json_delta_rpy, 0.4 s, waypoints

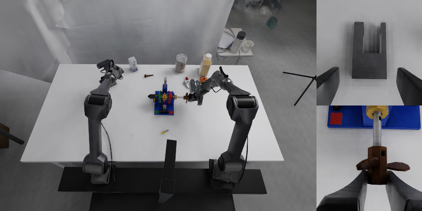R 408 -178 66, 5 51 -86, 100 -4 3, 23. L 553 319 71, 44 32 -84, 58 -81 -1, 67. Camera -173 38 927, 52 -2 -85, -1 -100 2

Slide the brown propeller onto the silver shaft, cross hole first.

{"right": {"position": {"x": 0.5, "y": 5.0, "z": 1.2}, "rotation": {"roll": -0.5, "pitch": 0.4, "yaw": 0.4}, "grip": 0.00}, "left": {"rotation": {"roll": 0.0, "pitch": -0.1, "yaw": -0.1}, "grip": 0.63}}
